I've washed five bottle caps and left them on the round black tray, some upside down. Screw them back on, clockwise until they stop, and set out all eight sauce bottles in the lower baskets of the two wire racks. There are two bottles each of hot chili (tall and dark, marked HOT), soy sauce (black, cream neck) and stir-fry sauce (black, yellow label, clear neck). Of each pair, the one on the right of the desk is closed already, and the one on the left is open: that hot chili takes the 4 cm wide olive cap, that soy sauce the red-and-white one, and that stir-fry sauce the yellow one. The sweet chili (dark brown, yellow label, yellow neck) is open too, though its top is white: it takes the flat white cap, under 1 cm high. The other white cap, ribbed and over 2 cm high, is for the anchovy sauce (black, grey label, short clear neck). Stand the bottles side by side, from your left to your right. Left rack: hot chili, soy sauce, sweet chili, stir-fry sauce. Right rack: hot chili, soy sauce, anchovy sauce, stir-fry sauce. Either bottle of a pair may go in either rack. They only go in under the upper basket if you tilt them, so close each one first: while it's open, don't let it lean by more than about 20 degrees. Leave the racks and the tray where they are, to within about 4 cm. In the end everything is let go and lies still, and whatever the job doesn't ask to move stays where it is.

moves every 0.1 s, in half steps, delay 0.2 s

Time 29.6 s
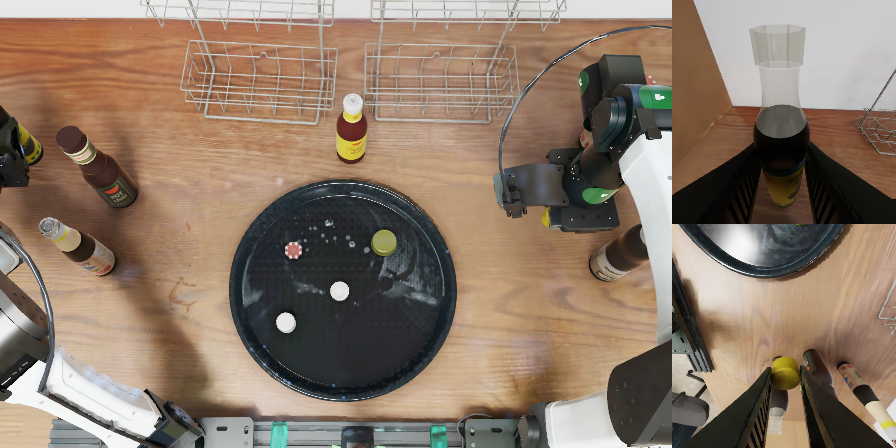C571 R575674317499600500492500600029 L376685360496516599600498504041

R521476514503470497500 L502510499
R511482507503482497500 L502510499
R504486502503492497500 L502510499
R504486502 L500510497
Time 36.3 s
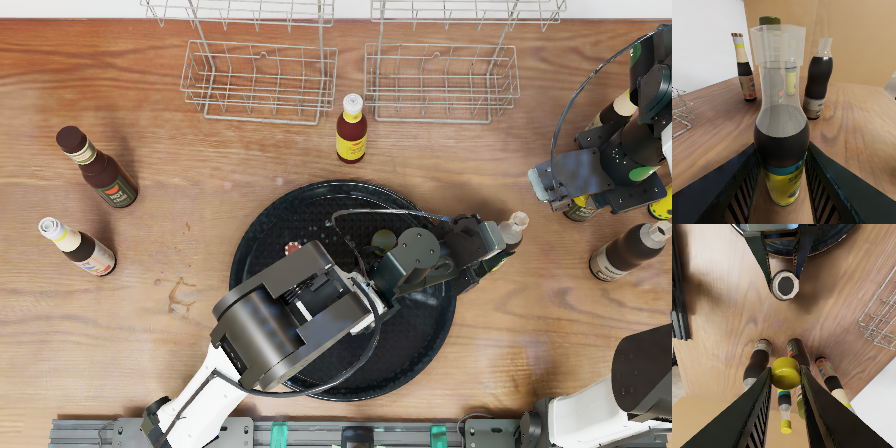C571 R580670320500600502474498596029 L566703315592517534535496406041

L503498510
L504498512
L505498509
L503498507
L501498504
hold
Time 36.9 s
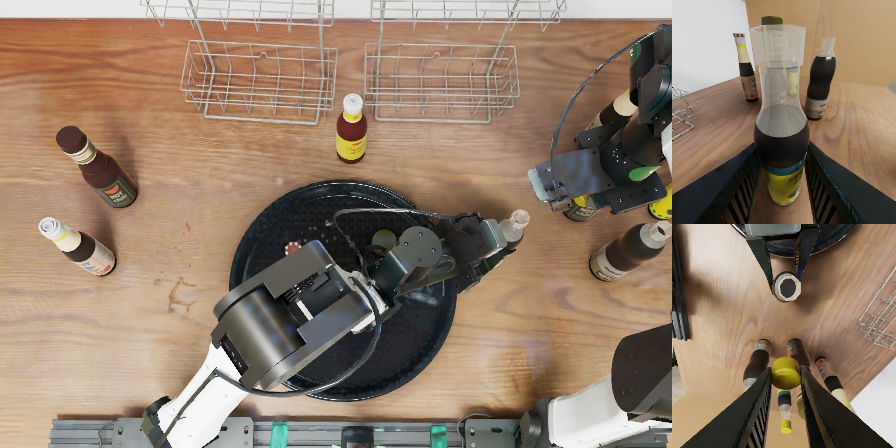C571 R580670320500600502474498596029 L566703316592517536537497407041

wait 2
R480502498499492498500 L500500500
R459504494499484498500
R429506488500472500500
R405506484500464500500
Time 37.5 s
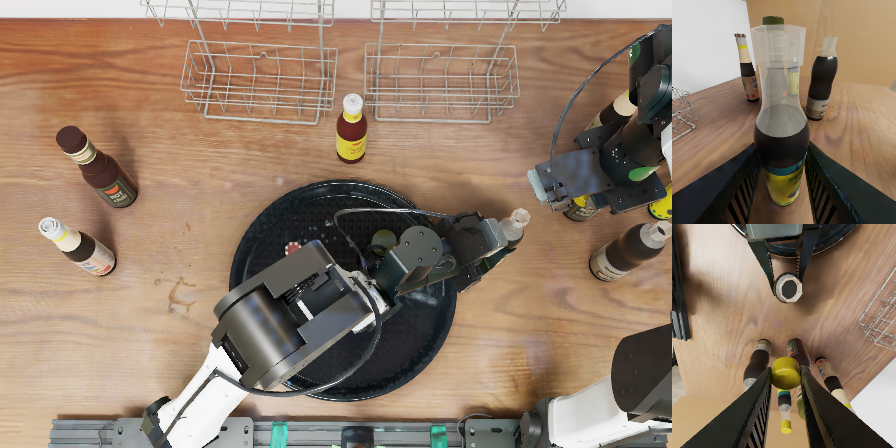C571 R578670319500600502471498596029 L566703316592517536537498407041

R414510490500468500500
R432516493500474500500
R464526501500486500500
R483532501500494500500
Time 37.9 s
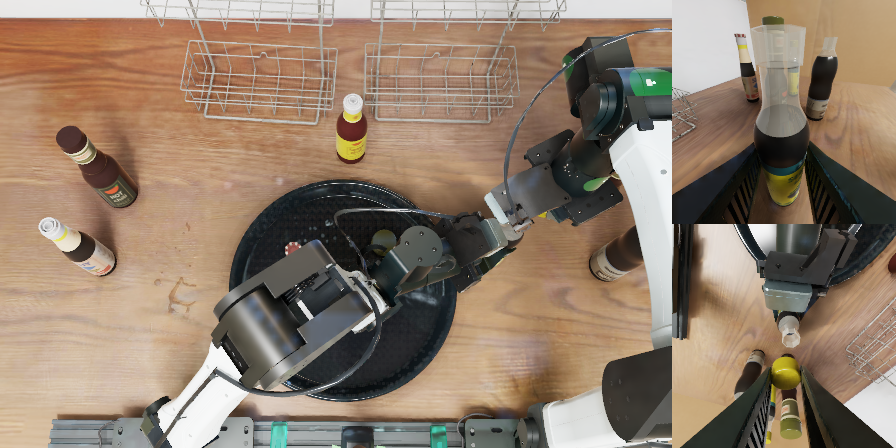C571 R564671316500600501454499589029 L567703316592517536537498407041

R494522502
R496510501
R495502504
R494502505
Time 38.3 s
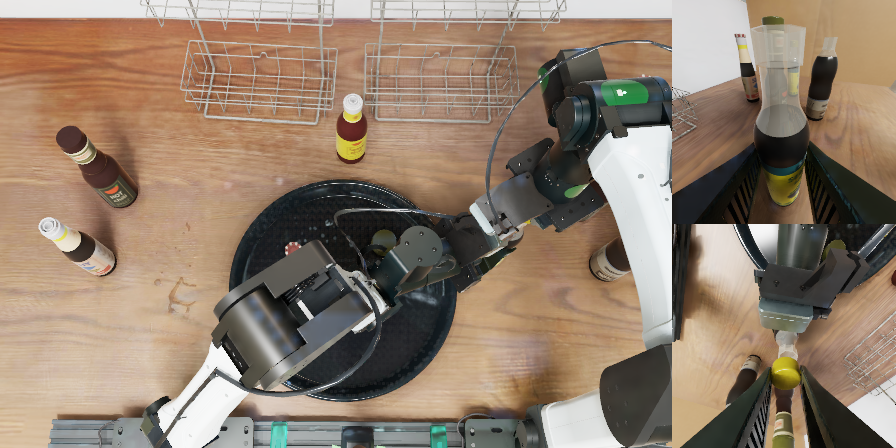C571 R563675316500600500452500588029 L567703316592517536537498407041

R494502505
R494502505
R496502501
hold
hold
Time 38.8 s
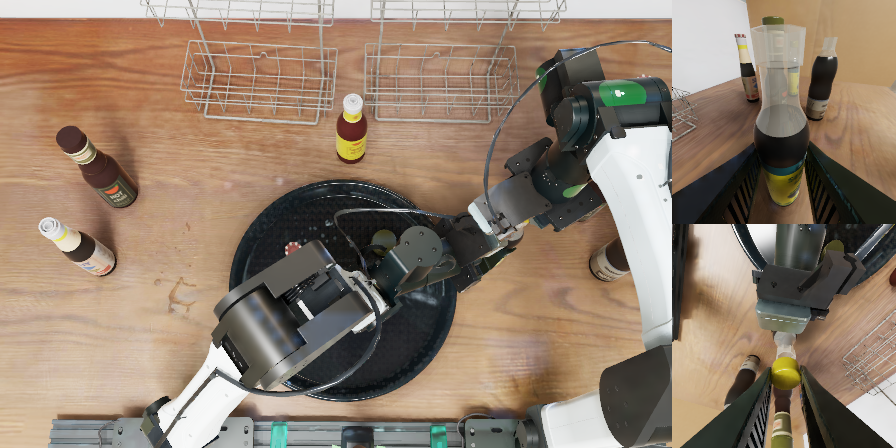C571 R562675316500600500452500588029 L567703316592517536537498407041

hold
hold
R501508502
R501518502
R500524500
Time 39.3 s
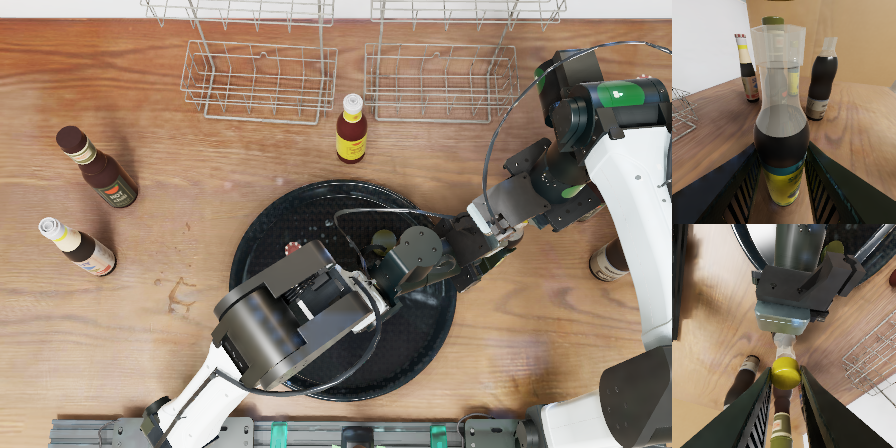C571 R562675317500600501452499588029 L567703316592517536537498407041

R502524499
R500522500
R501522502
R501518502
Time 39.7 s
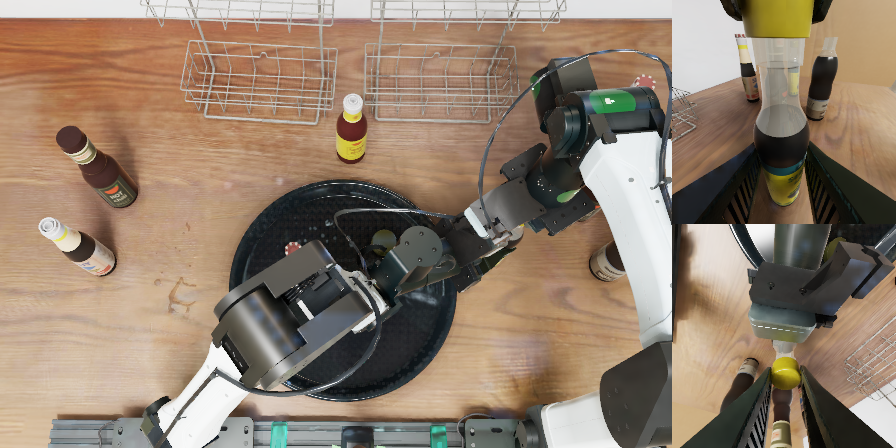C571 R562680316500600500452500588029 L566703316592517536537498407041

R501516502
R501512502501532502500
R501512502498564501500
R501512502497558503500
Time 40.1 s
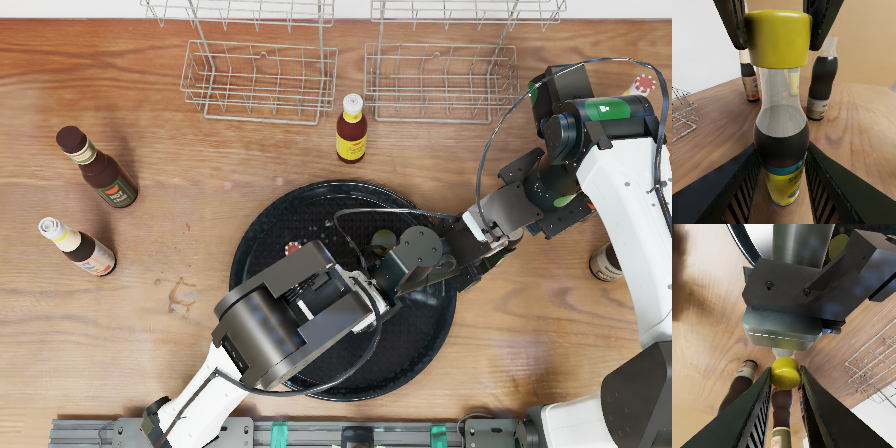C571 R562681316500600502454498589029 L566703316592517536537498407041

R501510502496538501500
R501510502497488500500
R503510503497446500500
R503510503496446498500
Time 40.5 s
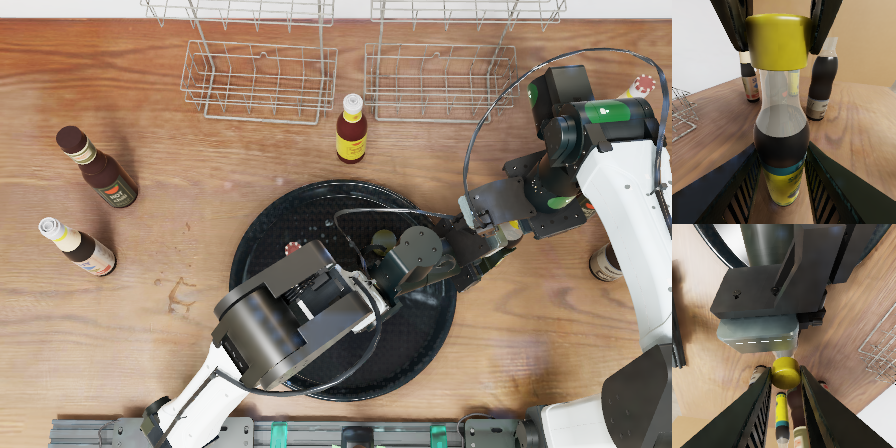C571 R562681316500600502473498596029 L566703316592517536537498407041

R503510503497462500500
R503510503497498500500
R503510503496526501500
R503510503496570501500
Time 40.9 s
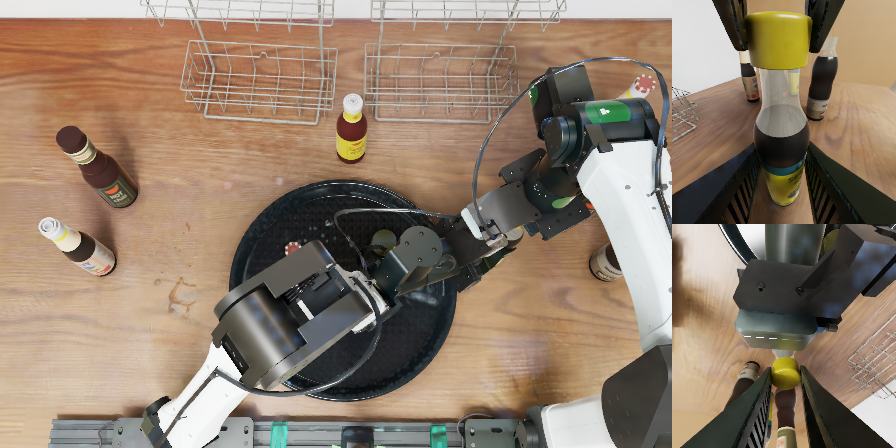C571 R562681316500600503456498590029 L566703316592517536537498407041

R501510502497604503500
R503510503497632503500
R501510502495646504500
R501510502495654504500
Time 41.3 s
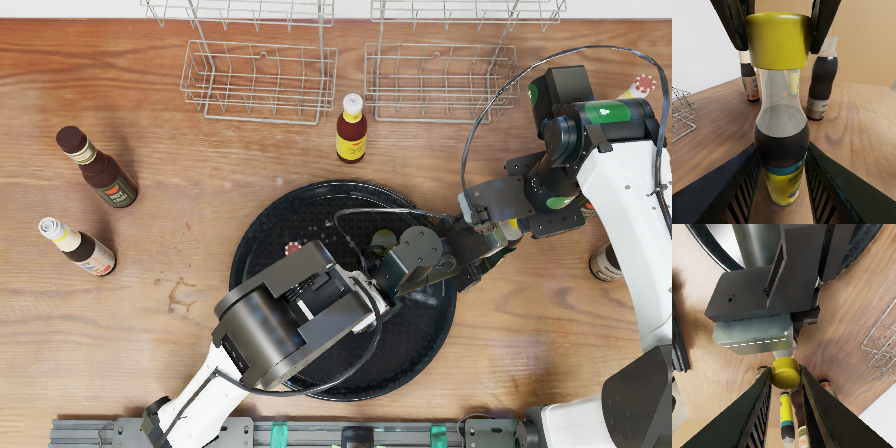C571 R562681317500600502494498600029 L566703316592517536537498407041

R501510502497660505500
R503510503497664505500
R503510503495666504507
R503508503497668505500
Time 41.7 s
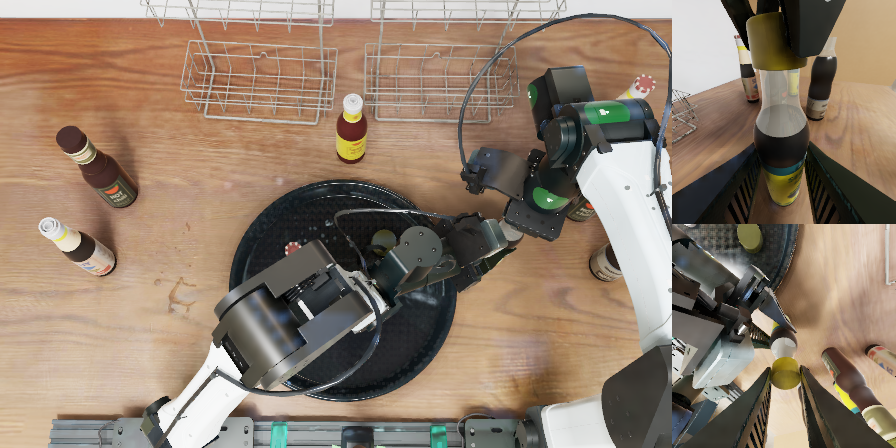C571 R563681317500600502561498579029 L567703316592517536537499407041

R501508504498672504500
R499502508499674506500
R499496514501674507500
R499500514501676507500 L498500504
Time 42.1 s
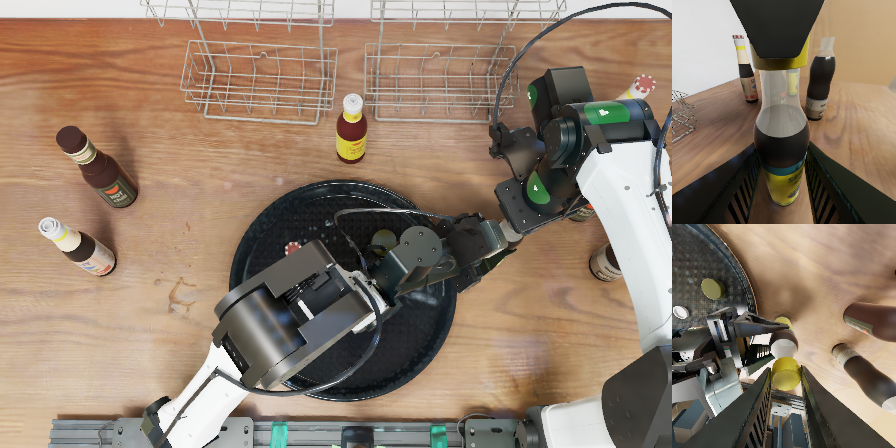C571 R563681317500600502599499516030 L567703316592517535535499406041

R499502514498672507500 L498500504
R499500514498674507500 L498500504
R497498513498674507500 L497500505
R496498514499672508500 L497500505
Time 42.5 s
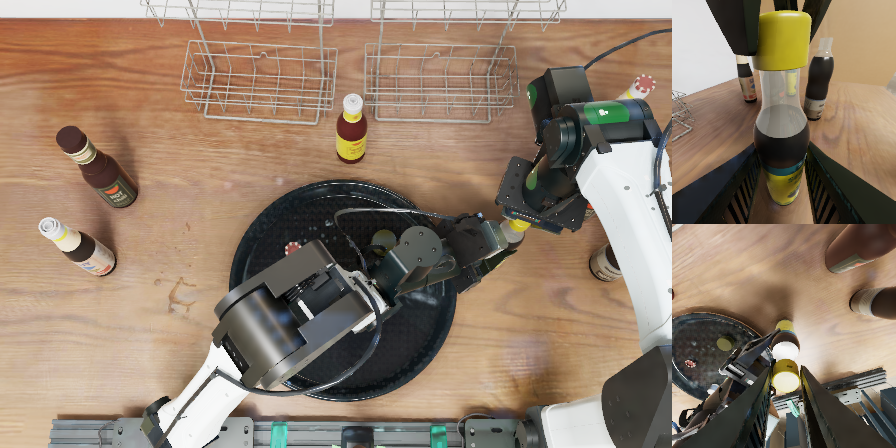C571 R564681317501600503580500440029 L567703315592517534535497406041

R494496515500674510500 L498500504
R493496513500660510500
R493496513500648510500
R492496512502620509500
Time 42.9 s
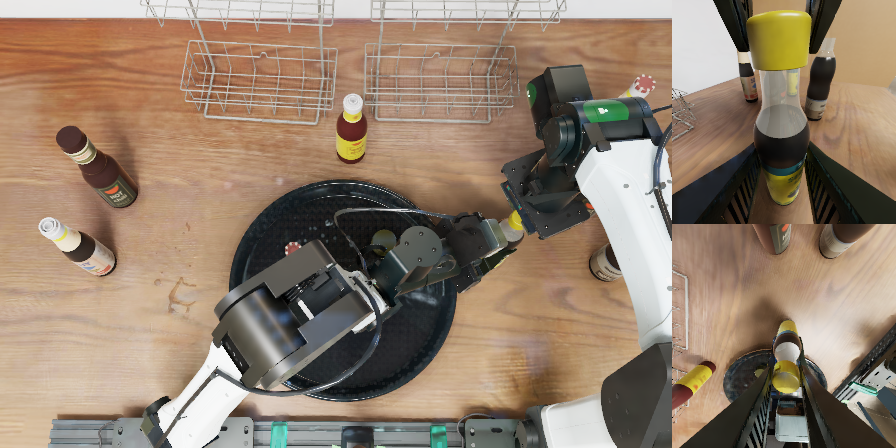C571 R565681316503600502509502400030 L567703316592517535536497407041

R492498506502592509500
R492498506501560507500
R492498506499540508500
R492498506499526508500
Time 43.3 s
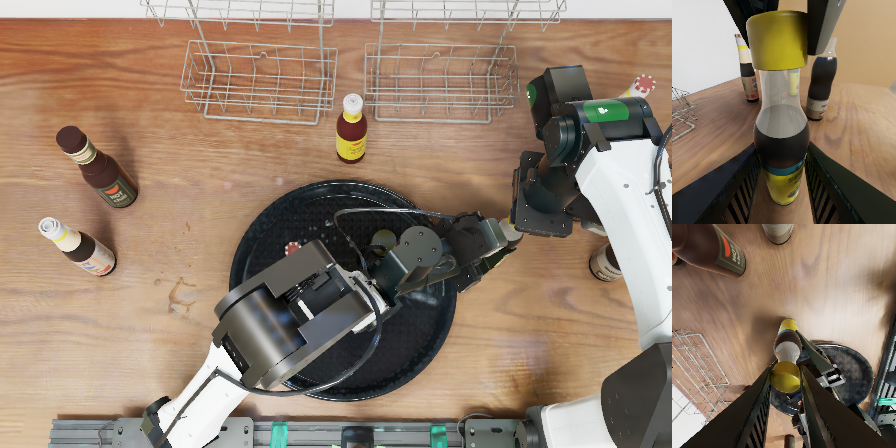C571 R565681315503600502472503404030 L567703316592517536537497407041

R492498506501516507500
R492498506501512507500
R492498506498510507500
R492498506498508507500
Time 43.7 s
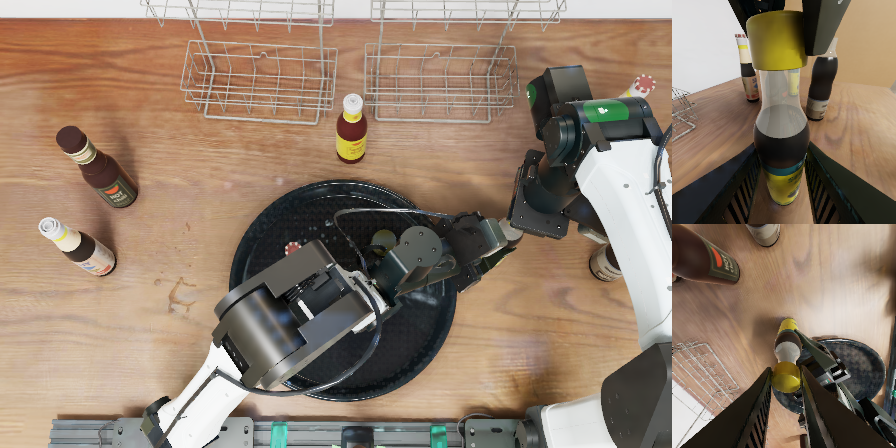C571 R565681315503600502464503407029 L567703316592517536537497407041

R492498509501506507500
R491498508502502506500
R491498505 L502500496
R491498505 L502500496
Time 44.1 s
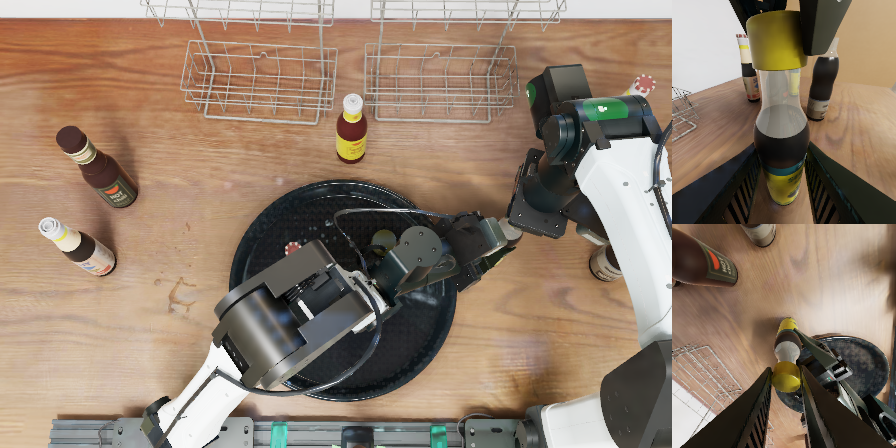C571 R564681315503600501461502408029 L566703317592517537538497407041

R493498503
R494498502
R497498500 L503500495
L502500496
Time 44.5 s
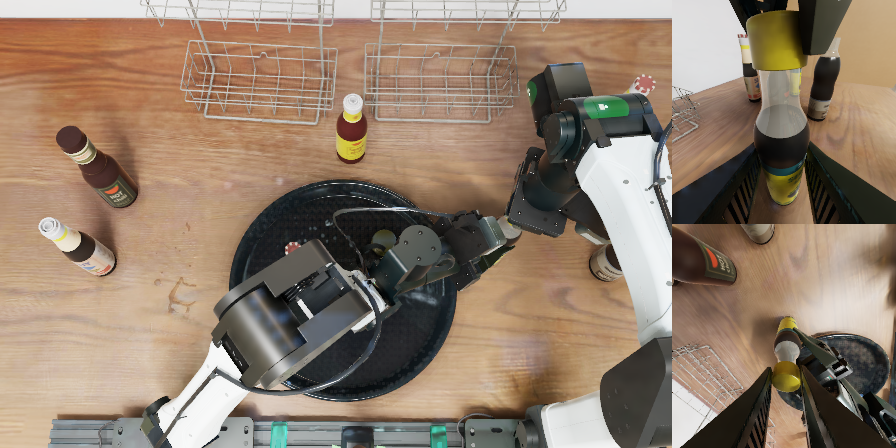C571 R564681316501600501460502408029 L566703317591517537538498408041

hold
R498498501500498500514
R498498501500498500505
R504500499
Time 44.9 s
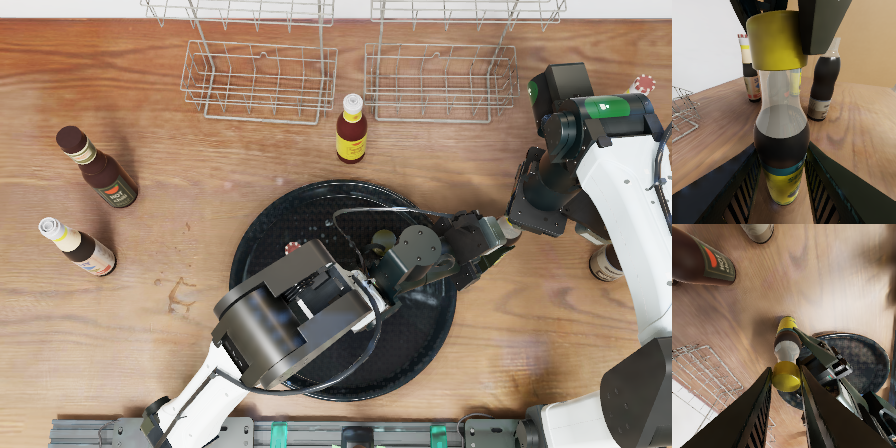C571 R563681316499600502460501408035 L566703317591517537538498408041

R516504497500498490500
R517484496498498488500
R517462496498498488500
R524446498504490486500
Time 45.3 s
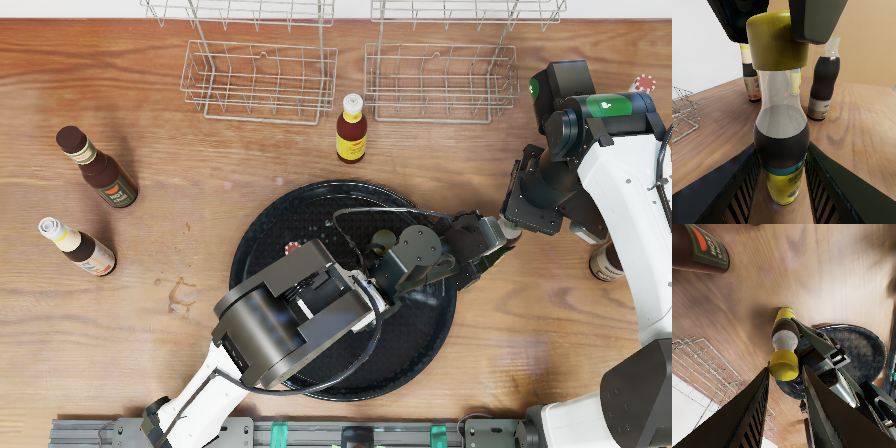C571 R561680316495600502460500408034 L566703317591517537538498407041

R529446497510482484500
R548452489520460476500
R565450481531442472500
R577446471539424466500 L500474497
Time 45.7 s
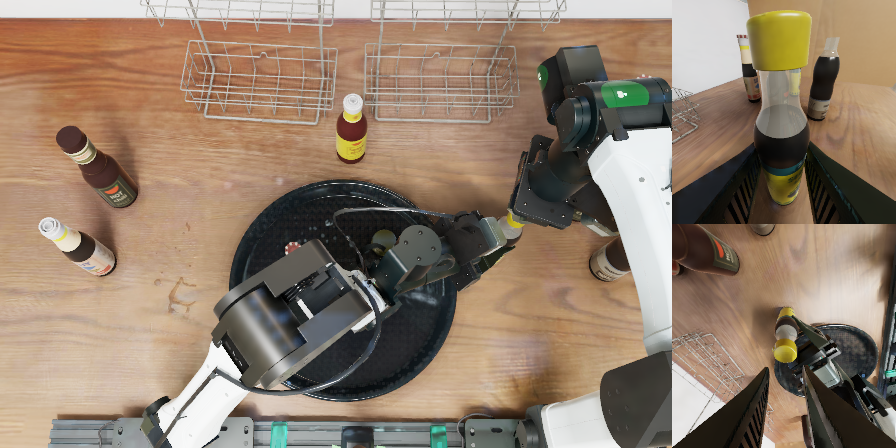C571 R563673316497600505467504406034 L566703317591517537538498407041

R588454462537418460500 L500448497
R583466463530418458500 L499404498
R578476465526420459500 L499360498504500492490
R560488472517434463500 L492344509510496484490
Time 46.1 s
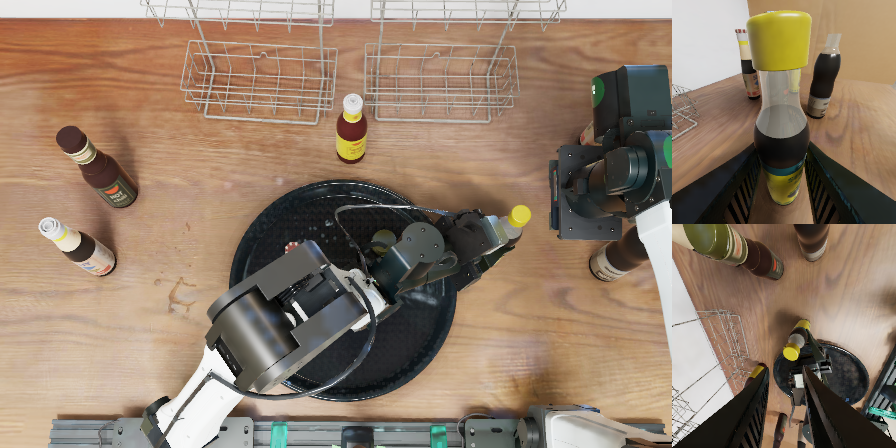C571 R574661312504594535507535407034 L565703316590526535538496407041

R539496476509446472500 L487338519515494477490
R520506484500464482500 L454372542516484482490
R511514488498478488500 L423408560514478486490
R508516491497488493500 L373436585512468490490
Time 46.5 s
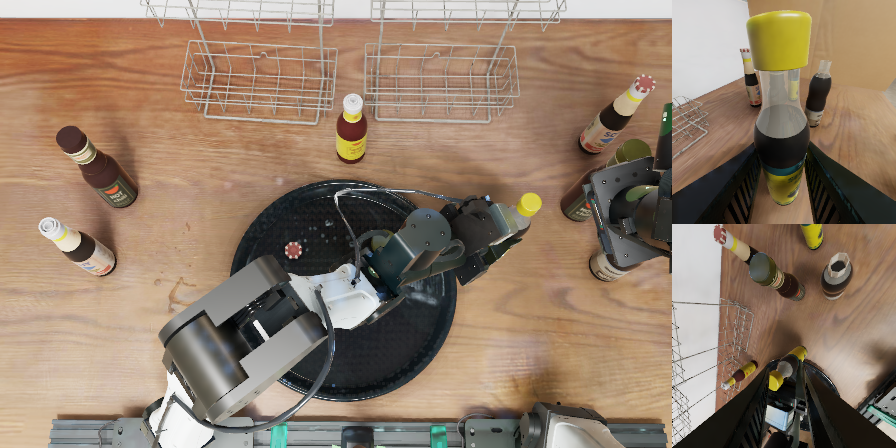C571 R580658310506590544532540414034 L564688316591522536538497408041

R510514490496496495500 L344452596512464493490
R512512490 L330454589515462493490
R512512490 L332450575516464492490
R509510492 L332448559518464490490
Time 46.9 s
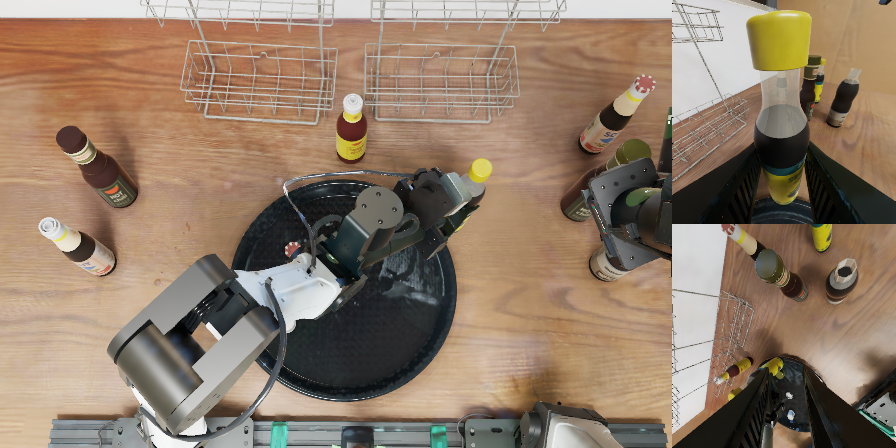C571 R580659310505590543537539415034 L538685332580521556557500418041

R505506496 L332450554518464490490
R503502497 L331454555521462491490
L332458557524460488490
L354460562528460487490
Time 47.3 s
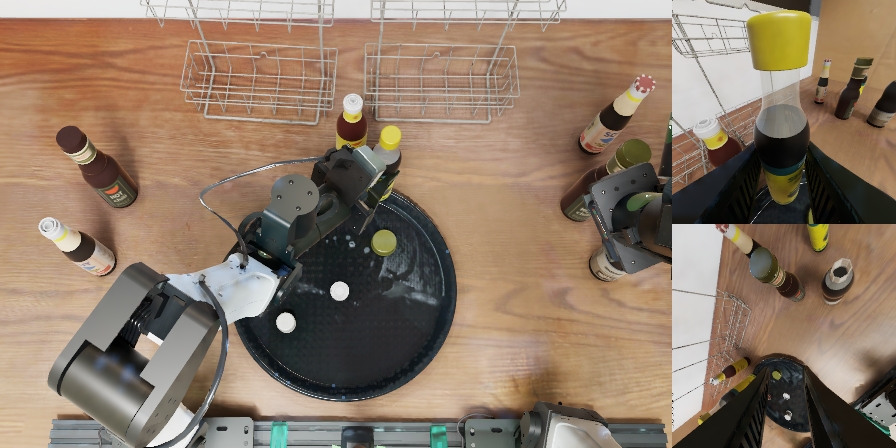C571 R580659309505590543537538415034 L510682343567515573574503432041

L378466563530462486490
L426480568524470488490
L456504569514474491490
L483498568509482492490
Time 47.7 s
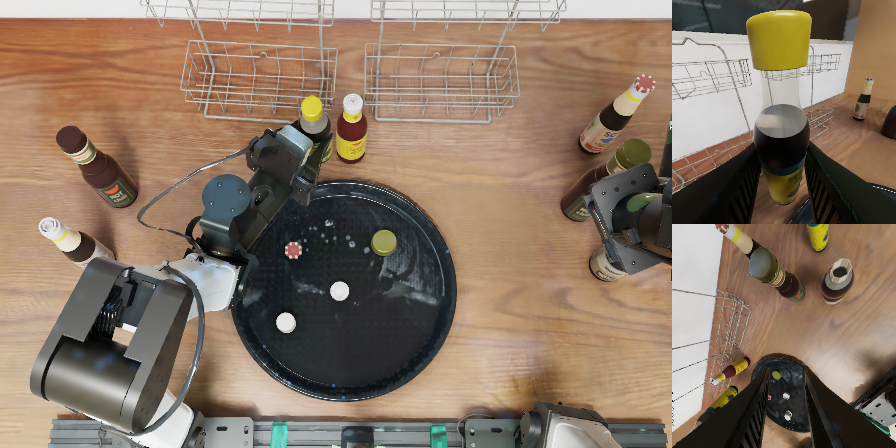C571 R580659309505590543537538415034 L494677352555499584584508446041

L496470565514486491490
L494458546514490491490
L491462530512490493490
L488472517508492494490
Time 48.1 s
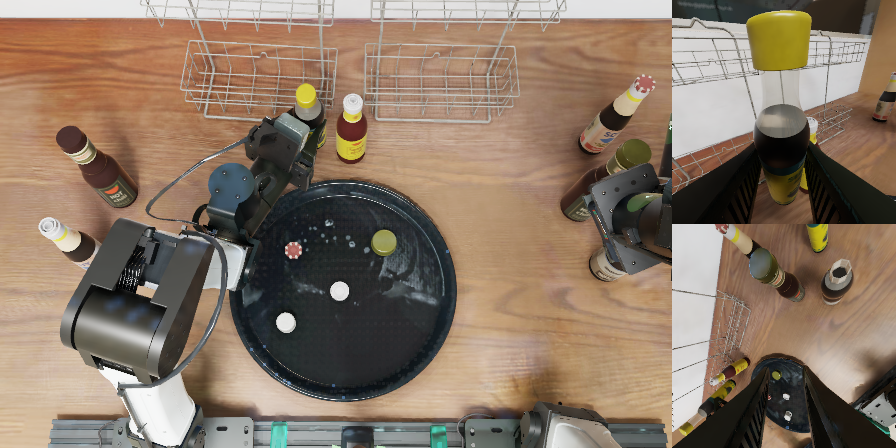C571 R580659309506590543537538415034 L494680360551498586586508449041

L487476516508492494490
L489476514508492494490
L489476514508492494490
L492478512506494495490
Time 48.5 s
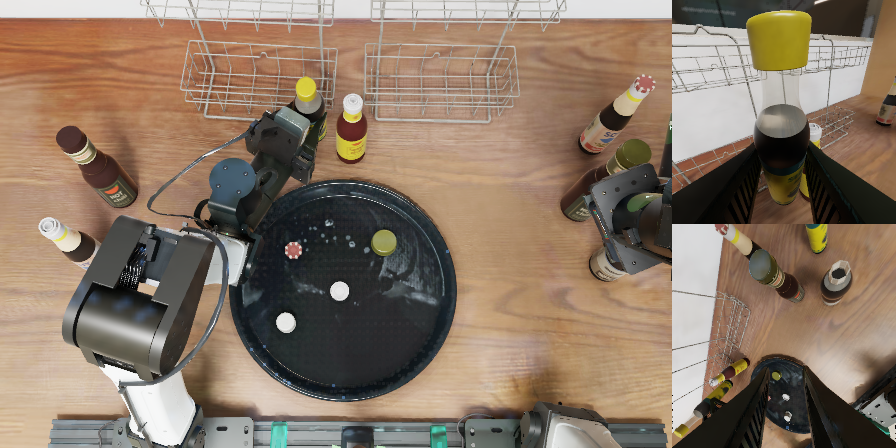C571 R581659309506590543537538415034 L494680361550497586586508450041

L493482508503496495490
L495490504
L497494503
L498496501
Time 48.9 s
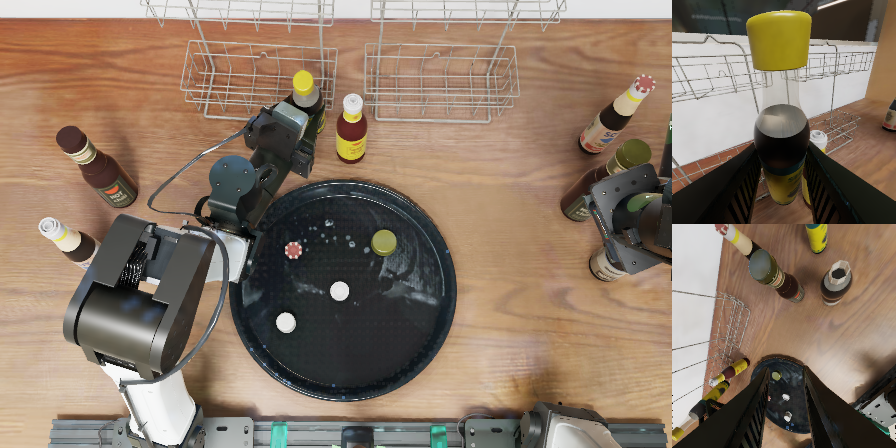C571 R581659309506590543537538415034 L493677362548494588588508453041

hold
hold
hold
hold
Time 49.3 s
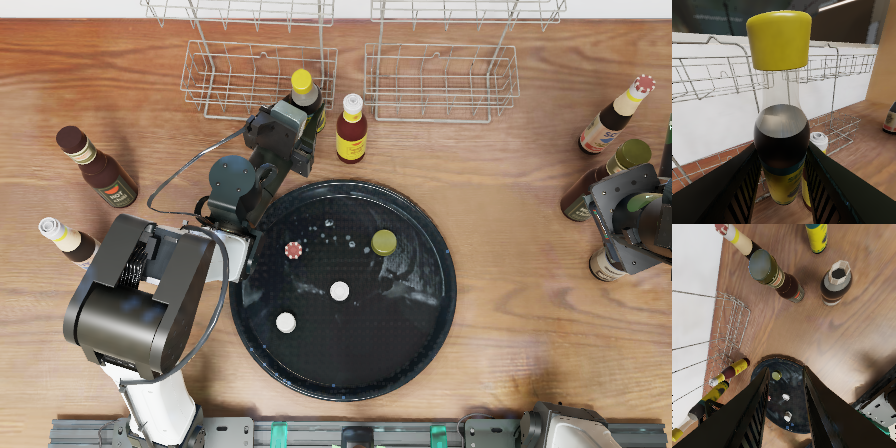C571 R581659309506590543537538415034 L493677362548494588588507453041

R504516499501502489540 L498498517508500501490
R509530498502504477540 L498496532516500500490
R518560488502510455529 L499504560523500500490
R524578485505514437511 L502518576524500501490
R539602476506520415505 L506532575521502504490
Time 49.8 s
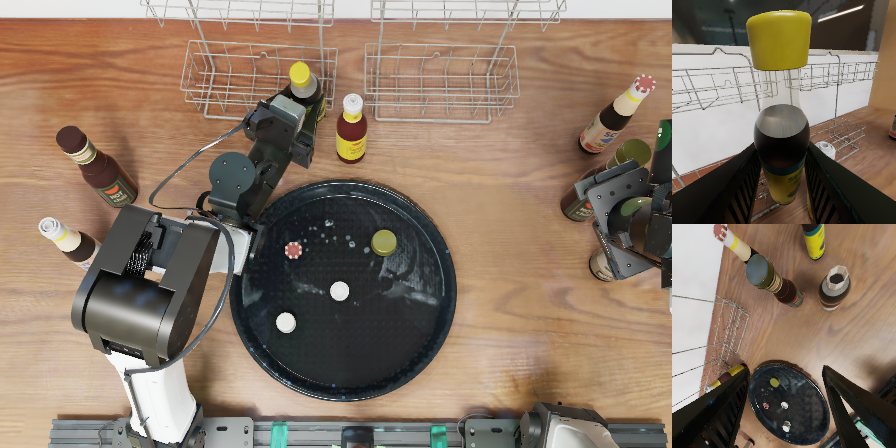C571 R581664310515588545540537416079 L492674368546484587589509455041

R553610470509528400500 L509538562515502506490
R561606464511532393500 L511540545508504507490
R565590463517534391500 L509538534503504507490
R562558468518530398500 L508540522501504507490
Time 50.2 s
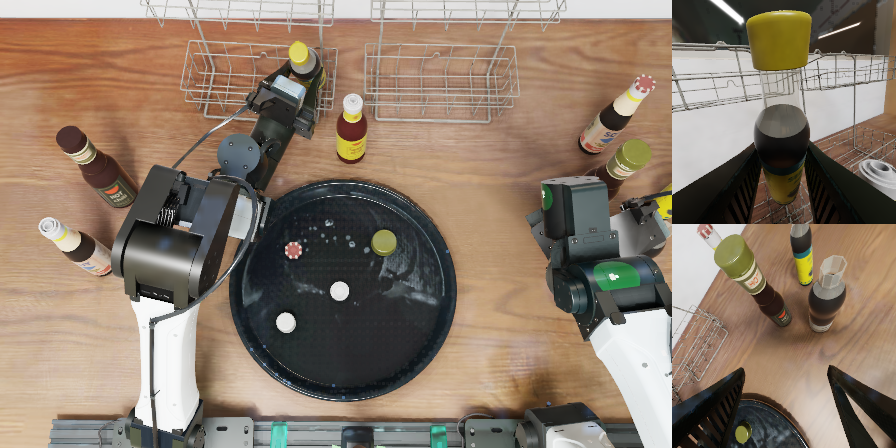C571 R583686307552571548548522415084 L493679381545476586589512457041

R554534469517526406500 L507544518499502506490
R550506485515518426500 L505552516498502507490
R548496492510514443500 L505554516498502507490
R546490496498508460500 L505548525492502506490
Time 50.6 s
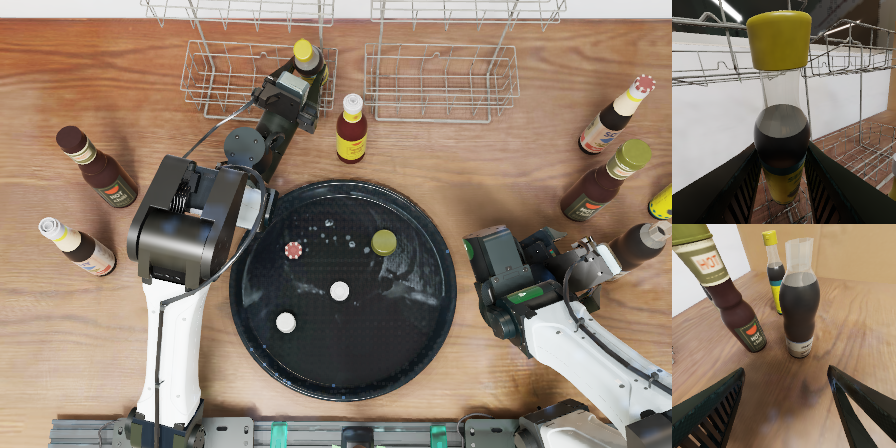C571 R590700305582537545543512411084 L493686385545477586589512456041

R546496493482506468500 L505542532485502507490
R532500492474502477500 L503524526474502506490
R515506490471500483500 L501510514467504506490
R505506493477498488500 L502490509467504504490
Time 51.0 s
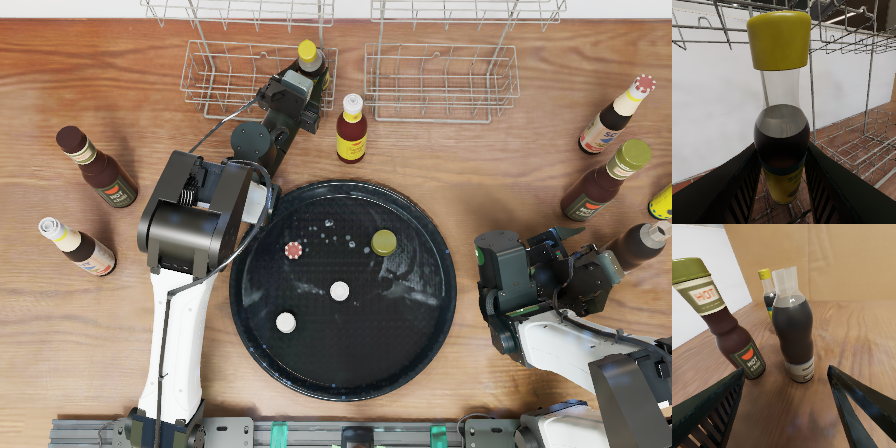C571 R596698306587522543541513410084 L494696390545490589589509455041

R502504496485500491500 L503462510470504501490
R502504496489500493500 L503466507476504499490
R502502496492500493500 L504472505480504498490
R503502497493500495500 L504486502487504497490
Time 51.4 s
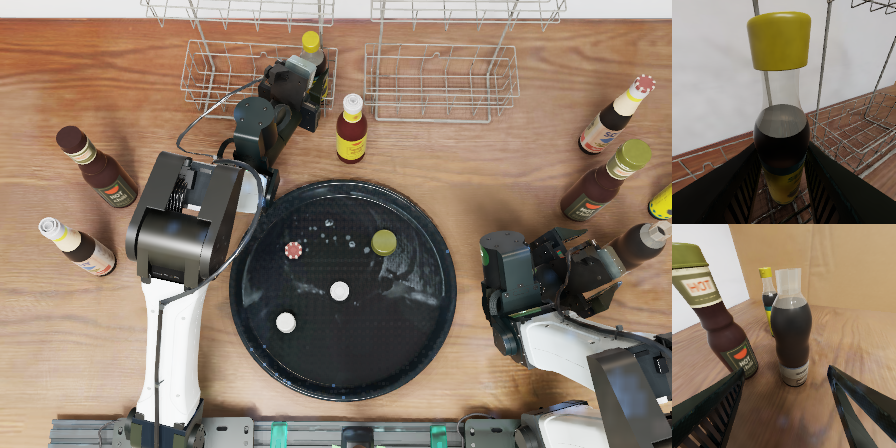C571 R596699306588522543542507410084 L494699392545509589589502455041

L504500499487506497490
L505498496492506499490
L505496493494506499490
L505496491497504500490
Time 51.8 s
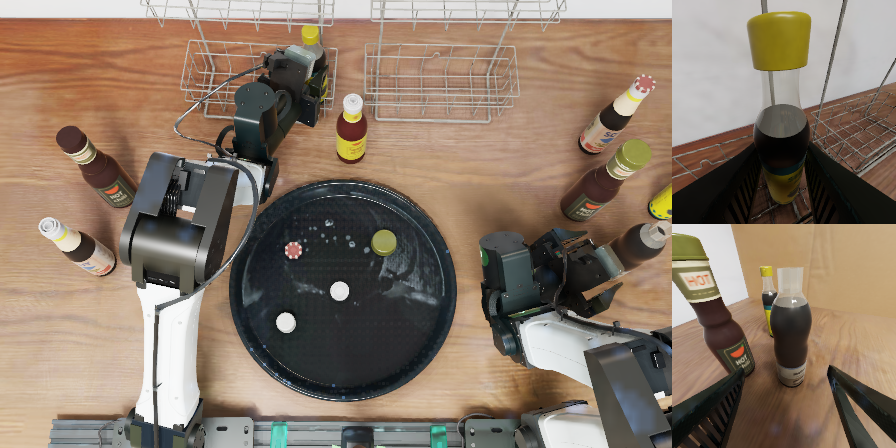C571 R596699306588522542543503410084 L494700394545515588589499455041

L505496491
L505496491496504501490
L505496491496504501490
L505496491
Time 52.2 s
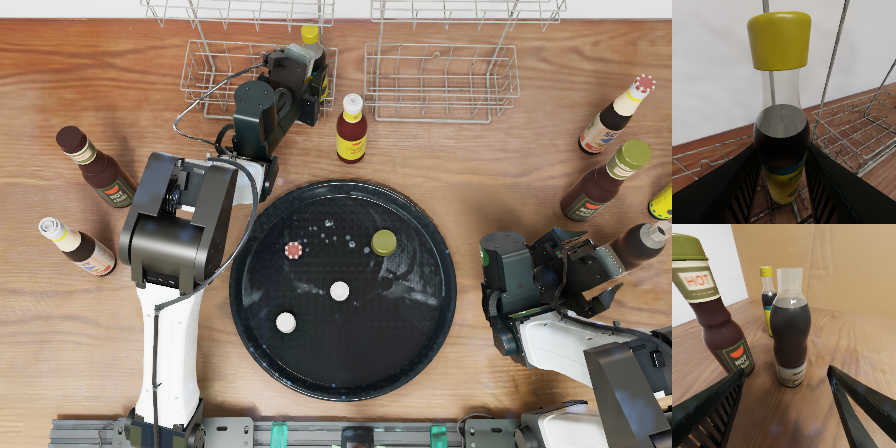C571 R597699306588522542542503410084 L494700394545515588589498455041

L507496492
L505496493
L505496493
L503496495
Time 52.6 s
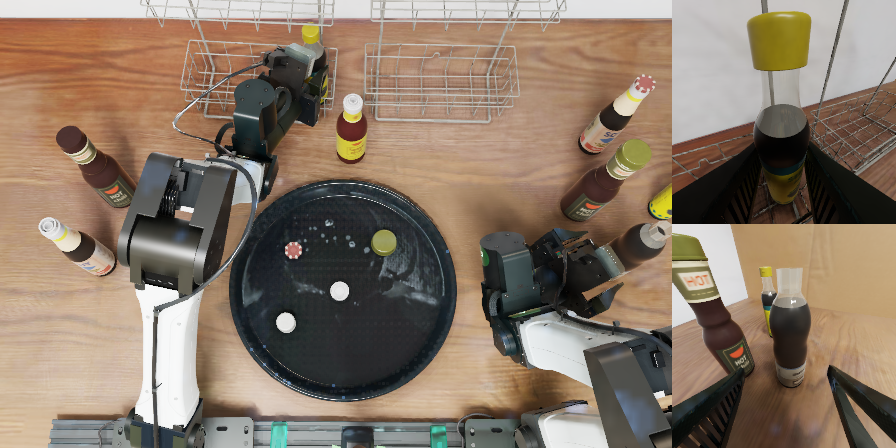C571 R597699306588522542542504410084 L494700393546517587589498454041

L502496496
L500496497
L500496497
hold
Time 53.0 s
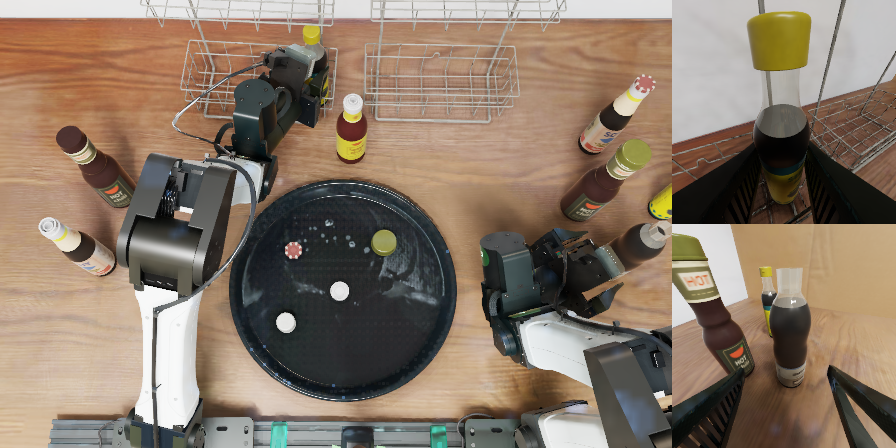C571 R597699306588522542542504410084 L494700393547517587588498453041

hold
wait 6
R517502502 L500498503502500499515
R537504504 L498500501500500500515
R549512507490498498500 L500500503500500500513
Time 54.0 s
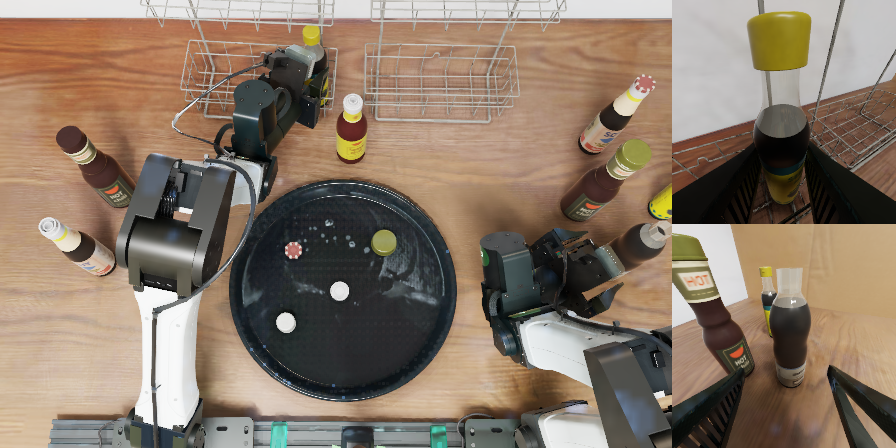C571 R598698306588520542541508409084 L494700393547517587588498453041

R551522515479492496500 L500526500494500502500
R540522527477488498484 L488548479490500503500
R529516536480486498484 L478550456490500503500
R517512537484486500492 L462554431487500503500
